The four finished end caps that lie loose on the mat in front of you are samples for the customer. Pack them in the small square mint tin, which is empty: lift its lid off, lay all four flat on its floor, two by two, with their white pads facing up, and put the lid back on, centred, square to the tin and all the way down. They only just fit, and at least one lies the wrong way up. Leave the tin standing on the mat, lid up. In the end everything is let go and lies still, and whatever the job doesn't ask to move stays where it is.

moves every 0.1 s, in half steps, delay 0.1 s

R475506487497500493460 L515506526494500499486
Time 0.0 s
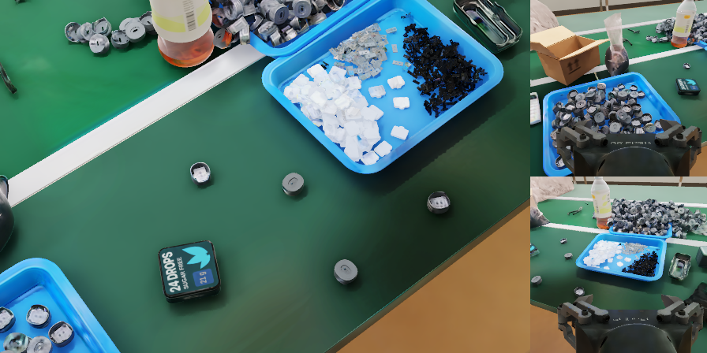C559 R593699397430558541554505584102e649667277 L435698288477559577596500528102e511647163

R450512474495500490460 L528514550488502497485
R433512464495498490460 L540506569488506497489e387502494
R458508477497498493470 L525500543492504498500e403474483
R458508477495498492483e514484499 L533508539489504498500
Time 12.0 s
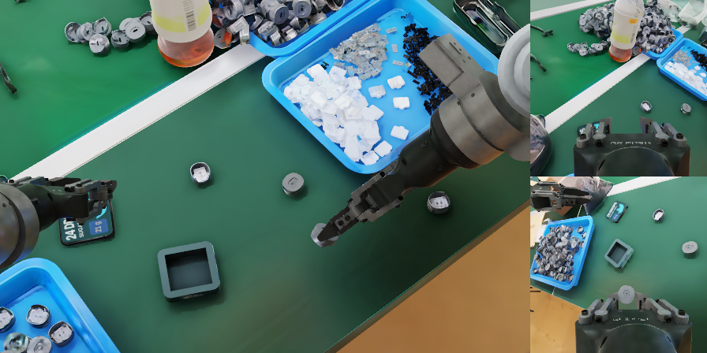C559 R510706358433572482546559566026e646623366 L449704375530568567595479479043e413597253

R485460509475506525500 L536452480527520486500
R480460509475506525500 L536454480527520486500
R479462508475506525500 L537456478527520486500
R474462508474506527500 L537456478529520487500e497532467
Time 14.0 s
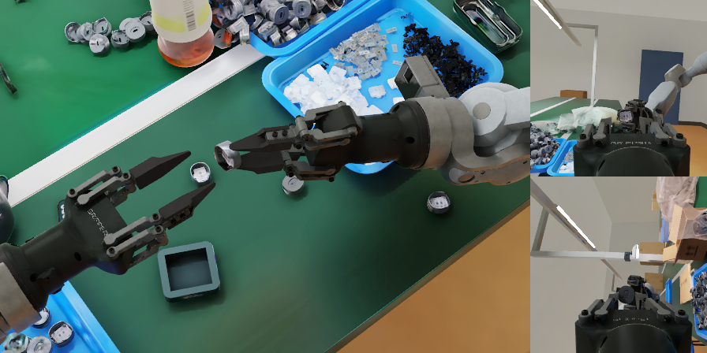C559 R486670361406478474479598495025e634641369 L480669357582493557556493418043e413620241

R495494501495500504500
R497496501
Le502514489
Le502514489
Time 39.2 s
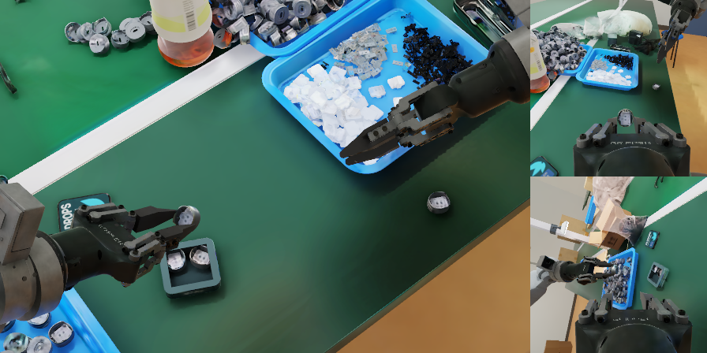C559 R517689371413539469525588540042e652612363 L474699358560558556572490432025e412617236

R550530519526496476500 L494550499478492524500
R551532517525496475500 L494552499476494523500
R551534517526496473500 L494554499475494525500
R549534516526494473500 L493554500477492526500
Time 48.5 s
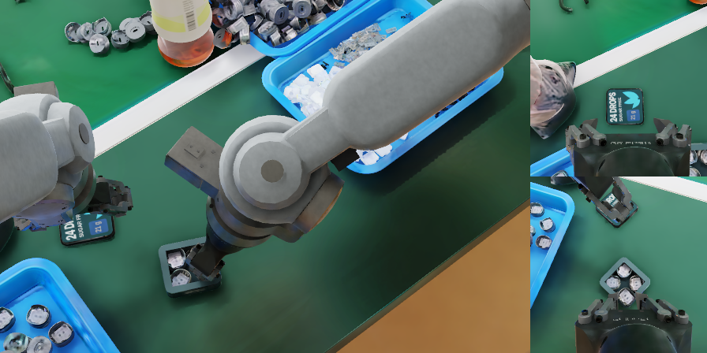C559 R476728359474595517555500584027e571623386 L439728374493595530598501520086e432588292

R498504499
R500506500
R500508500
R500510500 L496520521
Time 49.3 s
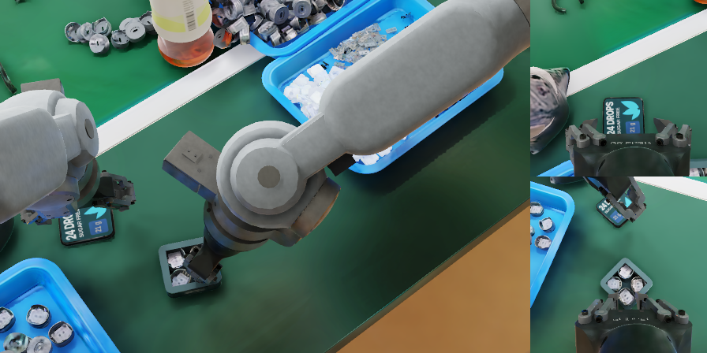C559 R476730359474595517555500584027e570624385 L439733380493595530598501520086e434594296

R501514498 L501520498
R503512499 L501514498
R502508501500500500514e504514498 L500506500502500501476
R503506499500500500507e504512498 L498504499500500500476
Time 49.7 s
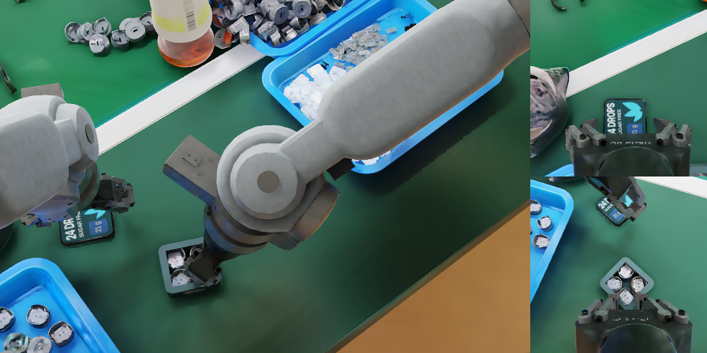C559 R476732359474595517555500584028e570625385 L439736381493595530598500520083e434596297

R502502497 L500504496498500499482
R500500500 L499502497500500500495
L499502497
hold
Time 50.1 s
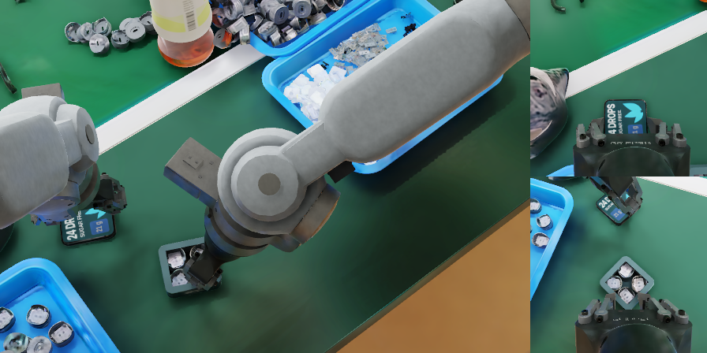C559 R476732359474595517555500584034e570626385 L439736381493595531598500520066e434596297

L498502496
R500486500 L499480497500500500506
R500472500 L499458497
R524462510500500500527 L518458485
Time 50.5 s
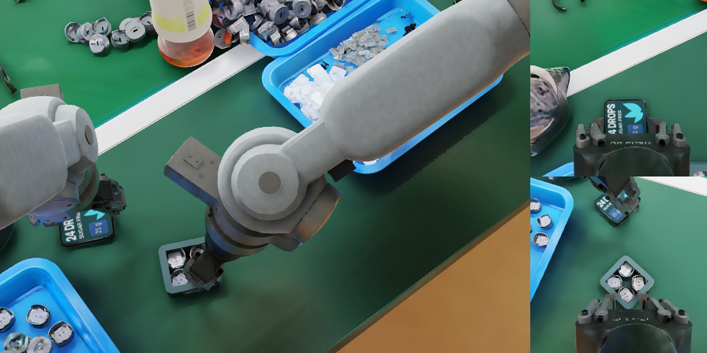C559 R476731358474595516555500584034e572625385 L438734380493595530598501520066e434594296

R549462520500500500527 L539474470
R562464526501500498519 L557486457e484486476
R539476512 L537490474e486494480
R539478512e548490506 L536488475
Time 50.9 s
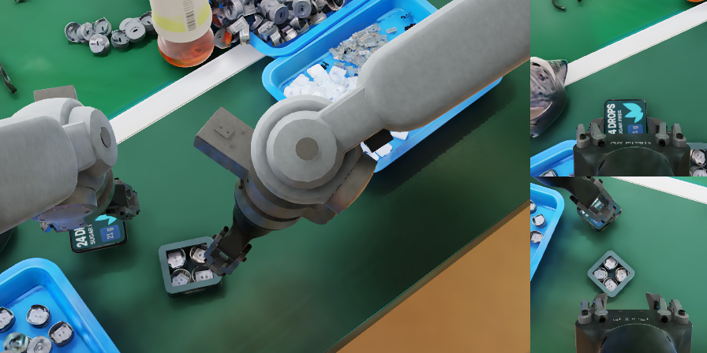C559 R484724362475595517555500583060e581620388 L445729374493595530598501520066e432589292

R553474516e567484506 L540484468
R563466524502498501500 L553484460
R538476514 L537490474
R541482513 L536494473e489502487
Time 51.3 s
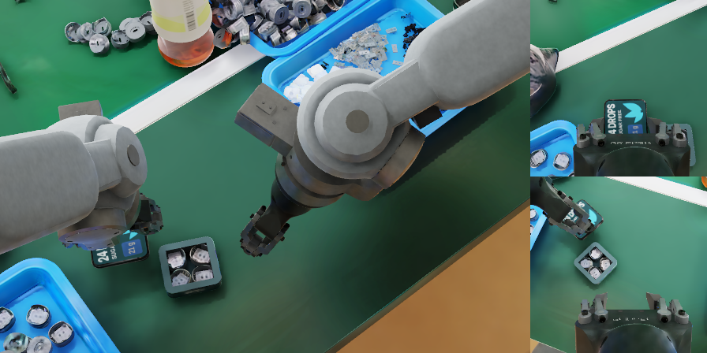C559 R494719366474595517555500584060e593617389 L452727368493595530598501520066e430587289

R555480517 L541494467500498500500e487506483
R568474527 L557496457
R543482514 L541500471
R543488514 L534502471
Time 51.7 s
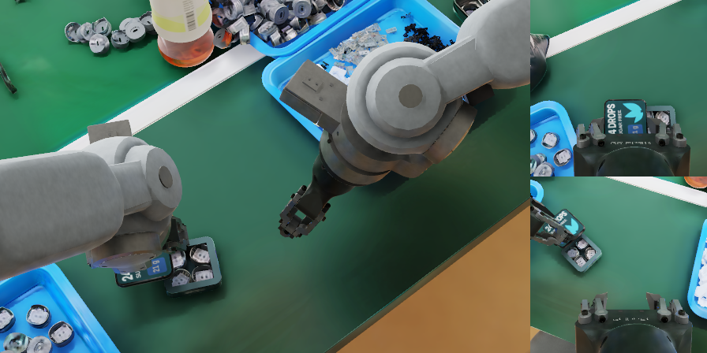C559 R505715369474595517554500584060e605613388 L460726361493595530598501521066e429587287

R557488518e562470486 L539502467
R567488525e573466481 L550506460e491518492
R543490517 L536504473e489520491
R537494513 L531506477
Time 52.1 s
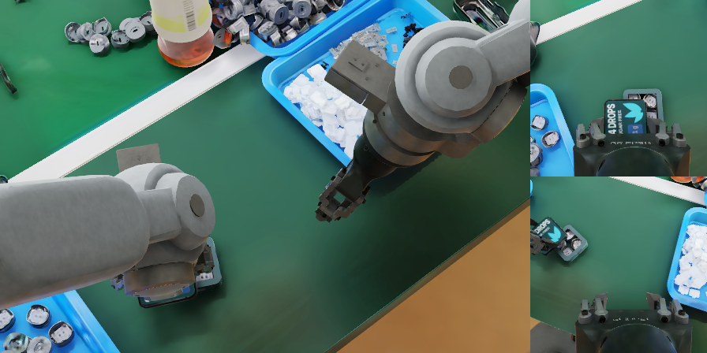C559 R515713373474595517554500584060e616609385 L466727355493595530598501521066e428588286

R535494512 L526504481
R535496512e534476486 L527504479
R528496508e522472490 L522504483
R523494509 L520504486500500500500
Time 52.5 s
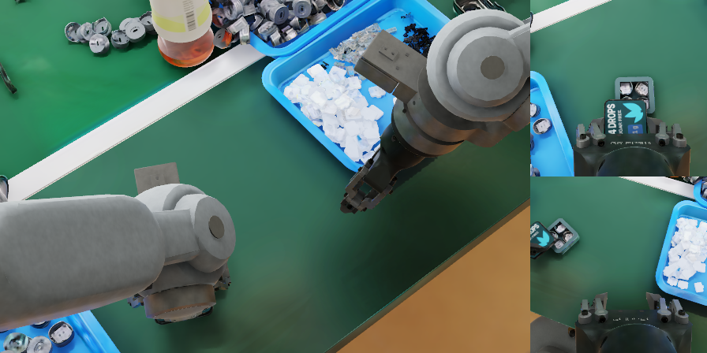C559 R522712375474595517554500584060e623606382 L471728351493595530598501521066e427590286

R518496509 L516502489
R513498506 L514500492e497512498
R512498503e507476497 L513500494e495512497
R512498503e504470498 L511502493
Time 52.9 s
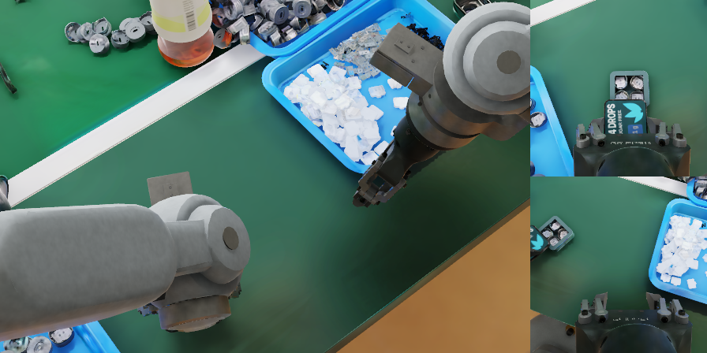C559 R525711377474595517554500584060e627604381 L473728349492595530598501521066e427591286

R513496506 L510502495
R511498505 L509500494
R508500502 L507500497
Re497482501 L504500500
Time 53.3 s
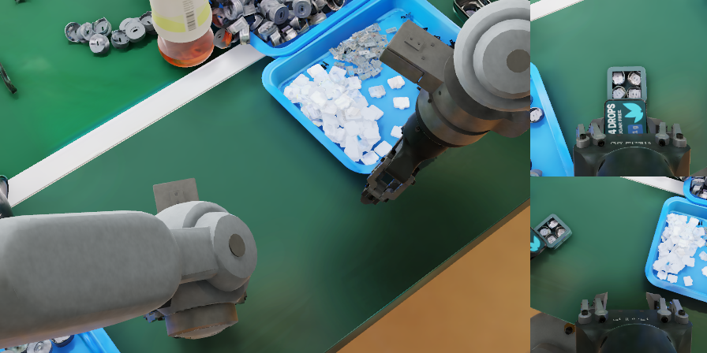C559 R527711377474595517554500584060e628601380 L475729347493595530598501521066e427592286

Re495482501
hold
hold
hold
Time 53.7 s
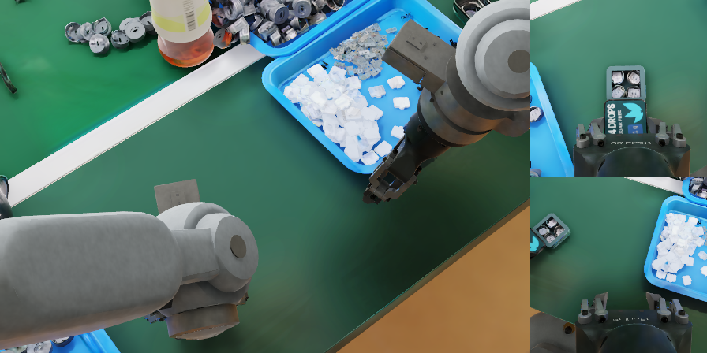C559 R527711378474595517554499584060e627599380 L475729347493595530598501521066e427593287

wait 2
L494500529
L489498557
L482496576502496501500
L480498575e507524516
L486502550e500526504
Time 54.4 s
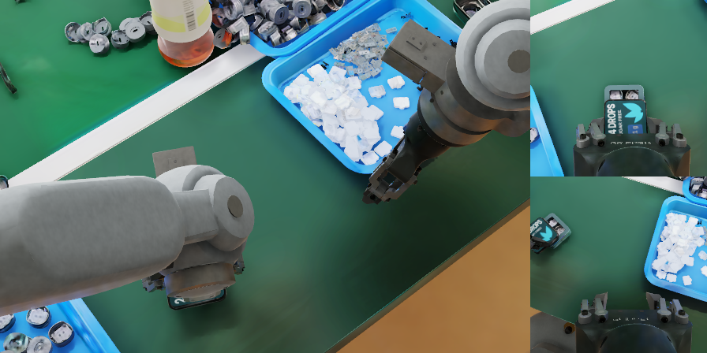C559 R527711377474595517554499584060e627599380 L474729358493595530598501521066e429593290

L490506524
L494510506
L498510503
L500510500
